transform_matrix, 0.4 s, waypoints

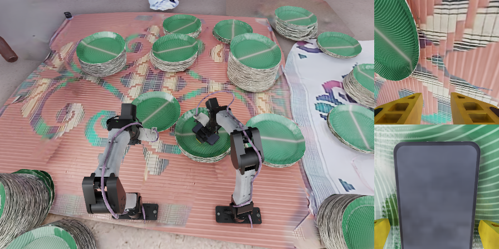R 390 -91 68, 16 22 -96, 76 -65 -2, 87. L 299 239 172, 40 1 -92, -92 3 -40, 27. Camera -185 -5 982, 57 2 -82, 3 -100 0
right matrix: 0.626 0.763 0.161 0.390 0.731 -0.646 0.218 -0.091 0.270 -0.019 -0.963 0.068; gripper: 0.087
left matrix: -0.019 -0.917 0.397 0.299 -1.000 0.025 0.010 0.239 -0.019 -0.397 -0.918 0.172; gripper: 0.027

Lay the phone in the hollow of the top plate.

right matrix: 0.622 0.763 0.173 0.343 0.729 -0.646 0.228 -0.130 0.286 -0.016 -0.958 0.165; gripper: 0.088
left matrix: -0.017 -0.917 0.397 0.299 -1.000 0.024 0.011 0.239 -0.019 -0.397 -0.918 0.172; gripper: 0.028
